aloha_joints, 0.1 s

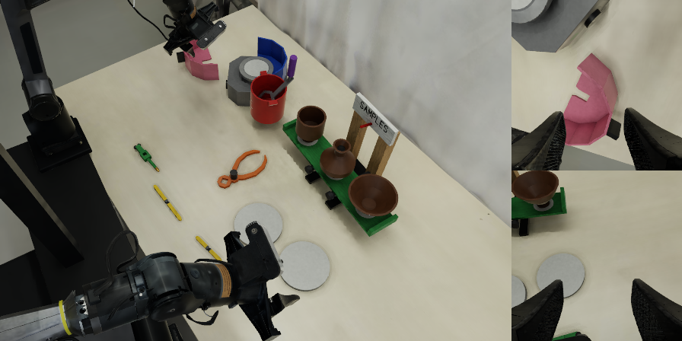R joints -5 37 -22 -4 32 7, 212 -335 216, 73 -13 -67, -18 -98 0, 56. L joints -3 102 -70 15 48 65, 393 321 140, 27 21 -94, -93 -21 -31, 48. Camera 48 -518 870, 30 48 -82, 85 -52 1
[-0.052, 1.788, -1.222, 0.270, 0.841, 1.132, 0.49, -0.086, 0.642, -0.391, -0.069, 0.556, 0.119, 0.56]

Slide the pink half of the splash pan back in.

[0.055, 1.766, -1.190, 0.124, 0.823, 1.106, 0.48, -0.086, 0.642, -0.391, -0.069, 0.556, 0.119, 0.57]
